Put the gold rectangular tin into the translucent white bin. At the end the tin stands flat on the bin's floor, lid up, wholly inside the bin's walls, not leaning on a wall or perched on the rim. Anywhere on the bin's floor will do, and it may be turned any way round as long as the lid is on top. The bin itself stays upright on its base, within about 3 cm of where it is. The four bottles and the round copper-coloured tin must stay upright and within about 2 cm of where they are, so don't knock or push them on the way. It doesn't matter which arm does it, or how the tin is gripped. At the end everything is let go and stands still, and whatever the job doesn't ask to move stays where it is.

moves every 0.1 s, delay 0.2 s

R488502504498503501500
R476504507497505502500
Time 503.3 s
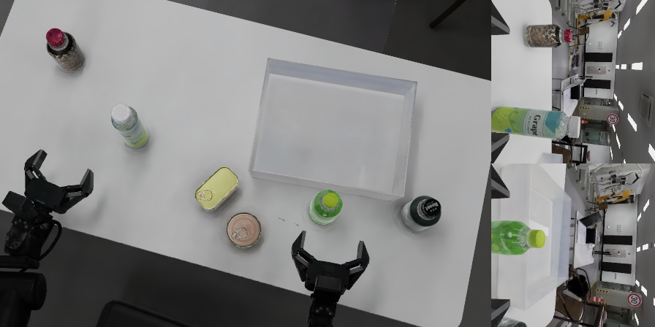C577 R542800286520521596598495481107e505768153 L406811329539506592592495461107e381772202

R455505513495507505495e489503506
R446508515493510506495e487505510
R437506517493509506493
R437506517493510507495
R439505517493512507495e475507528
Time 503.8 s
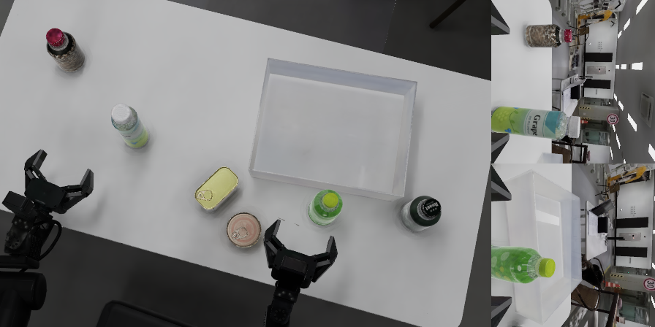C577 R527804290533532589594497467102e499770157 L406811329539506592592495461107e381772202

R439506517493512507500e496508534
R438506517492511507495
R439506517491512506500
R439505519491513507494e515505567
R440505520491513506500e519498580
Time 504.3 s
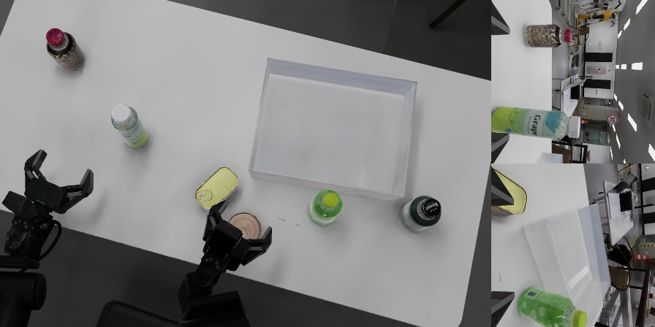C577 R498809296548550572583501444095e491773173 L406811329539506592592495461107e381772202

R454502518493509503495
R465499515495506502500
R482498509498503501500
R494495507
hold
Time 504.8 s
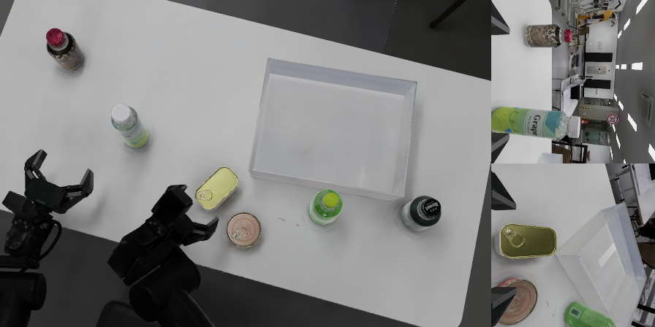C577 R476813302555565553569500428089e497772203 L406811329539506592592495461107e381772202

hold
hold
R505509506
R510517511
R515524515
R516526517
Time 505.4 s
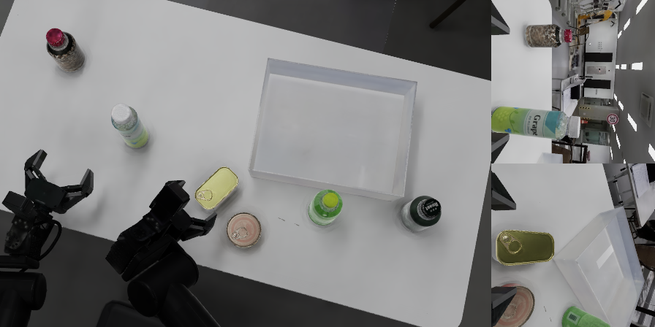C577 R476815304555565553570500428089e498770207 L406811329539506592592495461107e381772202

R515523515
R513517513
R508512509
R505507506
R502503503
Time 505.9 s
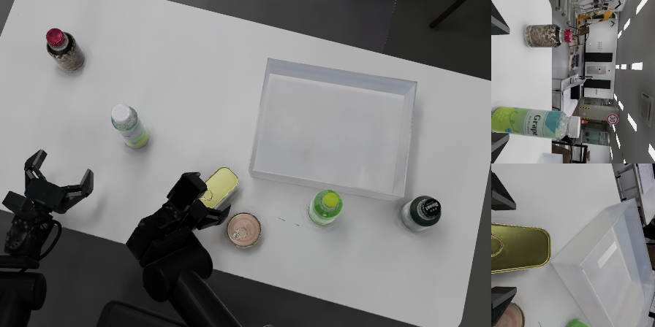C577 R482825310555565553569500428089e500768213 L406811329539506592592495461107e381772202

hold
hold
hold
R500500501500499499460
R500500501500500499460
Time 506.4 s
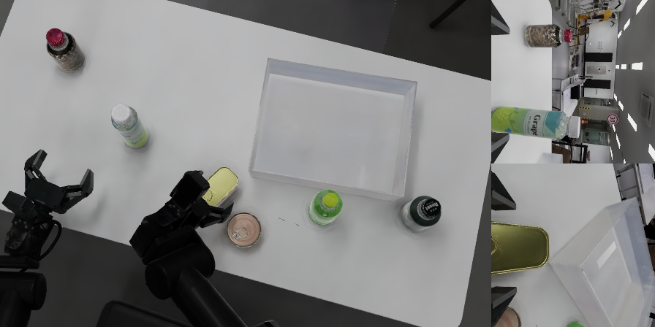C577 R484827312555564553570500428089e501767215 L406811329539506592592495461107e381772202

R500500500500500500461
R500499500500500500481
R500499500500500500485
R500499500500500500485
R500499500500500500484
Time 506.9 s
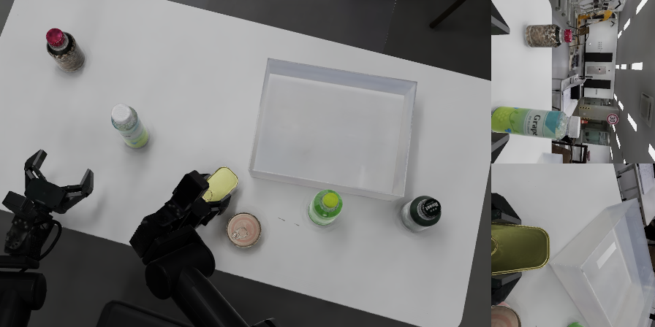C577 R484827312555564553570500429057e501766216 L406811329539506592592495461107e381772202

hold
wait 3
R499488503500499500490
R497476506500498500490
R493460521501491500490
R491451532501486500490
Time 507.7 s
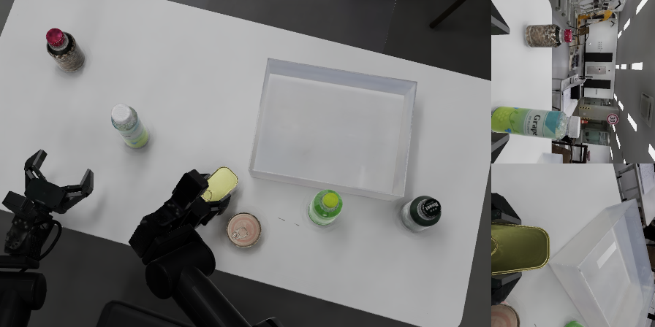C577 R483824312555565553571499429057e503766217 L406811329539506592592495461107e381772202

R499447542502486500490
R504449545502486501490
R519455545502488500490
R531459544502489500490
R545469539501490500490
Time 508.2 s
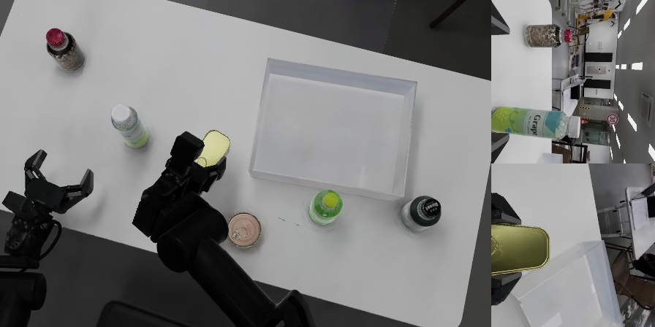C577 R481803328540565564585499448057e513759225 L406811329539506592592495461107e381772202

R552475534502491500490
R559485528501493499490
R560492525500494499490
R561498524500495499490
R561502524501495500490
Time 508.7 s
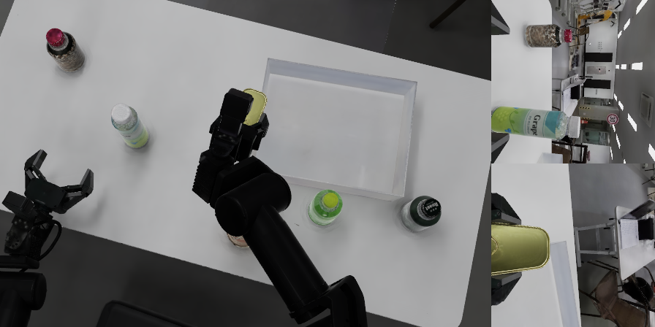C577 R501793344528564571593500463057e528749231 L406811329539506592592495461107e381772202

R549505520501496500490
R538506516
R516504508
R505501503
R498499501
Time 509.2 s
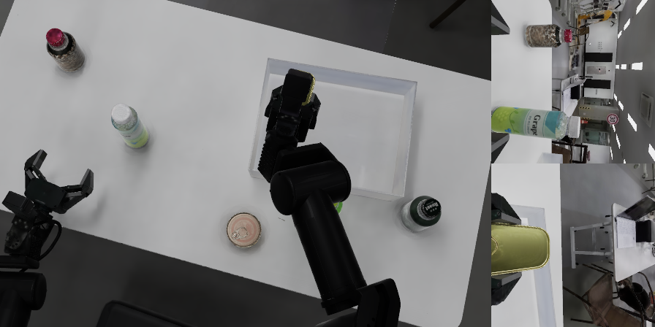C577 R527794355523564574596500471057e536741233 L406811329539506592592495461107e381772202

R498499501
R498499501
R498499501
R498499501
hold
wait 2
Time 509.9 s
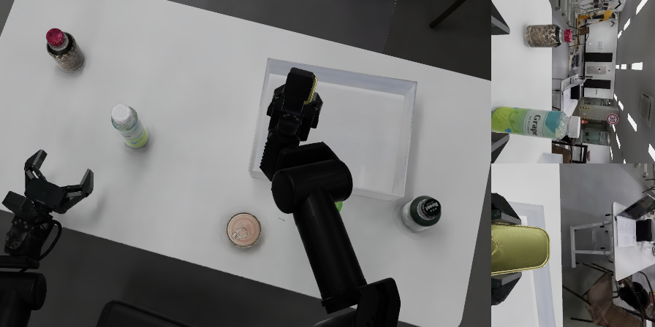C577 R527795355523564574596500471057e535741233 L406811329539506592592495461107e381772202

hold
R500511500
R501522500
R500538497498499500490
R500547496
R500549496
R500549496
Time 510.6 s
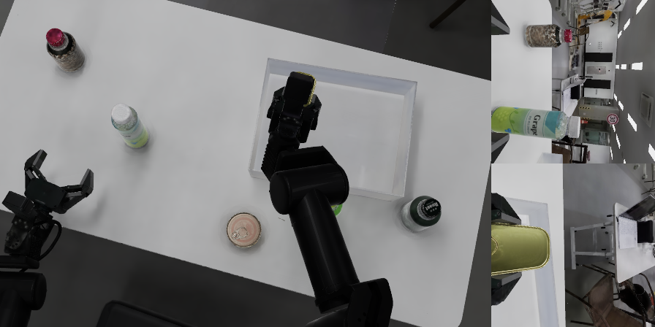C577 R527803356521563574596501472057e531742234 L406811329539506592592495461107e381772202

R500542496
R501535496
R502525496
R502518496
R502511498
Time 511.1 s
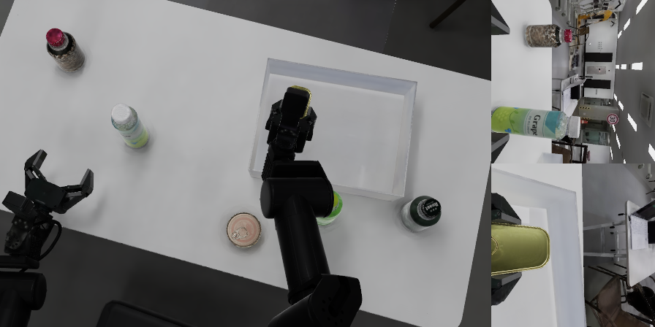C577 R527822356521564574596501472057e520745238 L406811329539506592592495461107e381772202

R500507499
R500502500
hold
hold
hold
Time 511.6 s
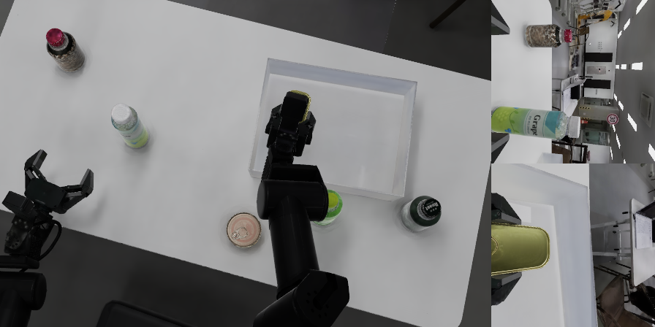C577 R527826355522564573596500472057e514745240 L406811329539506592592495461107e381772202

R501501499500500499521
R501501500500500499521
R501501499500500500517
R500502499
R501503498
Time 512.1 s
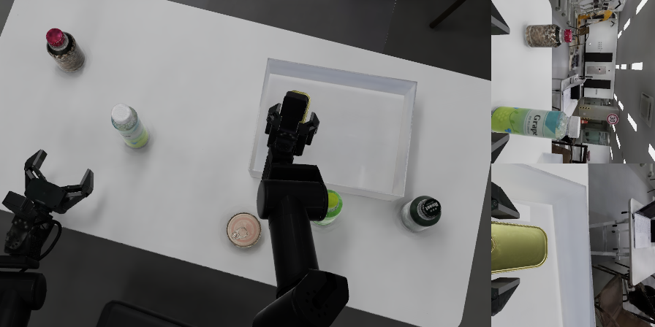C577 R527825356522564574596500472073e514745240 L406811329539506592592495461107e381772202

R501503498
R498501499
R497492495
R498483491
R497467484
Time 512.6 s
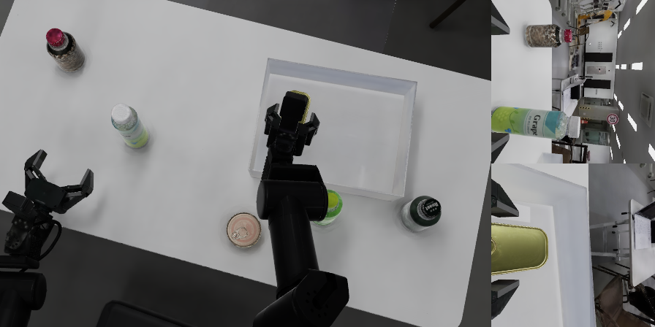C577 R527825355522564574596500472076e516745239 L406811329539506592592495461107e381772202

R491455479
R490449477
R490449477
R492459482
R495469487
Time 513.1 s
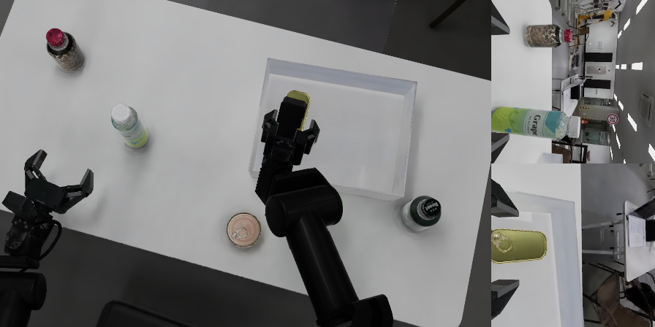C577 R524807345522565573596499471076e536748226 L406811329539506592592495461107e381772202

R498485493
R501494498
hold
hold
hold
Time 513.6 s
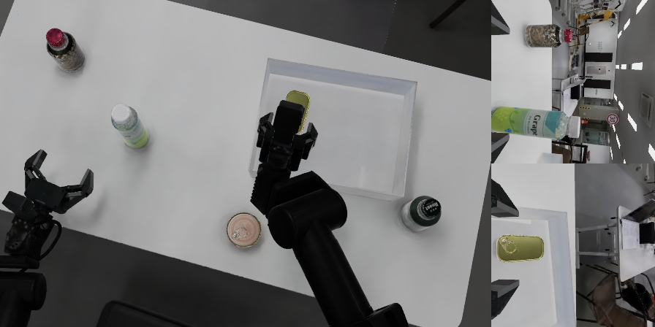C577 R522797341521564574596500472076e542747221 L406811329539506592592495461107e381772202

hold
hold
hold
hold
hold
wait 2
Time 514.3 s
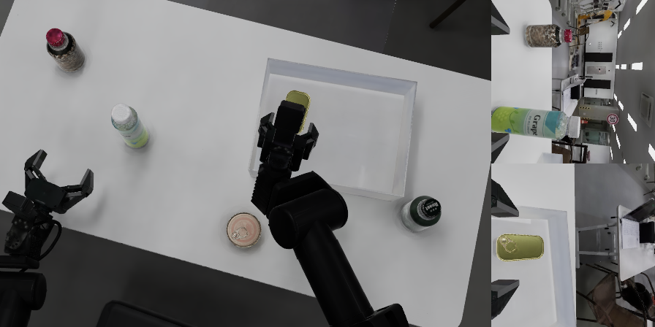C577 R523797341522564574596500472076e542747221 L406811329539506592592495461107e381772202

hold
hold
hold
hold
hold
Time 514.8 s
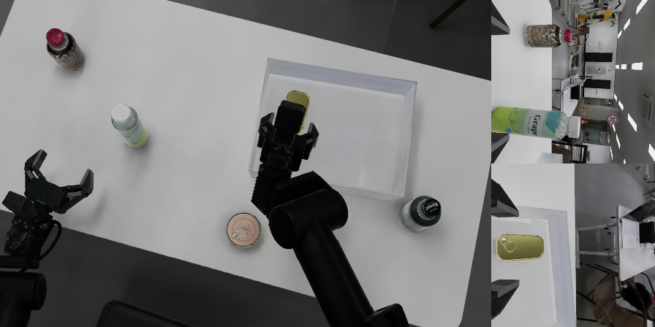C577 R523797341522564574596500472076e542747221 L406811329539506592592495461107e381772202

hold
hold
hold
hold
hold
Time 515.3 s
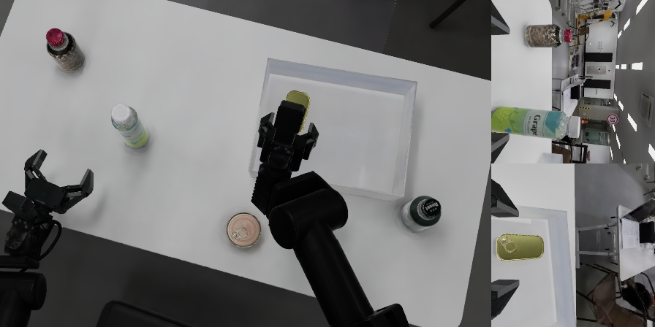C577 R523797341522564574596500472076e542747221 L406811329539506592592495461107e381772202

done
